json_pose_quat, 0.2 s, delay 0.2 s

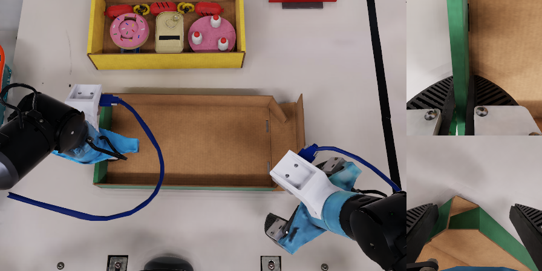R 185 -183 205, 22 19 -96, -73 68 -4, 92. L 269 167 170, 5 0 -100, -1 -100 0, 10. Camera 122 -29 834, 27 1 -96, 0 -100 -1
{"right": {"position": [0.185, -0.183, 0.205], "rotation": [0.140, -0.399, 0.905, 0.042], "gripper": 0.092}, "left": {"position": [0.269, 0.167, 0.170], "rotation": [0.001, -1.000, 0.007, -0.027], "gripper": 0.010}}

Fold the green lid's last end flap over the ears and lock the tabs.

{"right": {"position": [0.208, -0.166, 0.222], "rotation": [0.136, -0.352, 0.923, 0.079], "gripper": 0.065}, "left": {"position": [0.269, 0.168, 0.170], "gripper": 0.000}}
